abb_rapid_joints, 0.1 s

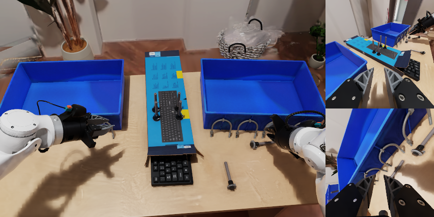R joints -77 -55 91 -85 111 36 -49, 545 -341 85, 67 17 -72, -54 -55 -63, 23. L joints 33 -29 -13 -86 -61 11 -27, 534 160 153, 51 -68 -53, -80 -60 0, 22. Camera 81 -5 796, 62 0 -78, 0 -100 0
T_ROB_R: MoveAbsJ [-77.0,-55.0,90.8,-85.2,111.2,36.2,-48.8], vmax, fine, tool0;
T_ROB_R: g_MoveTo 22.6;
T_ROB_L: MoveAbsJ [32.6,-28.5,-13.2,-86.5,-61.1,11.5,-27.5], vmax, fine, tool0;
T_ROB_L: g_MoveTo 22.2;

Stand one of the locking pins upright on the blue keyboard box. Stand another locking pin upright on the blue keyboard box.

T_ROB_R: MoveAbsJ [-73.8,-54.5,93.3,-80.1,118.1,36.7,-55.3], vmax, fine, tool0;
T_ROB_L: MoveAbsJ [33.1,-25.5,-13.3,-88.5,-61.4,10.5,-28.5], vmax, fine, tool0;
T_ROB_L: g_MoveTo 22.7;
